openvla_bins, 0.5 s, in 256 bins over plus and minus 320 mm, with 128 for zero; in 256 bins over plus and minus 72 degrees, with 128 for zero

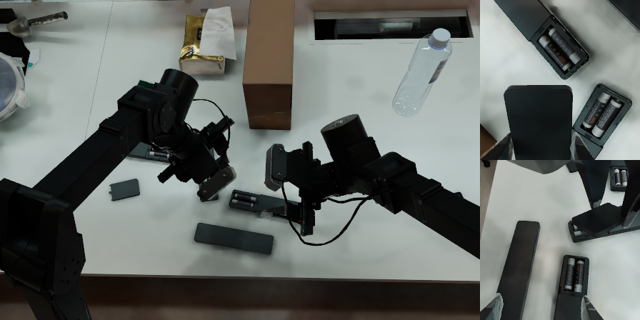R 55 65 800, -76 25 60, 9 -87 49, 55. L -45 10 860, 46 39 80, -77 62 14, 37. Camera 864, -6 -43 -90

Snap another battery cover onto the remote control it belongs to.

128 128 128 128 128 128 162 122 130 142 135 112 169 77
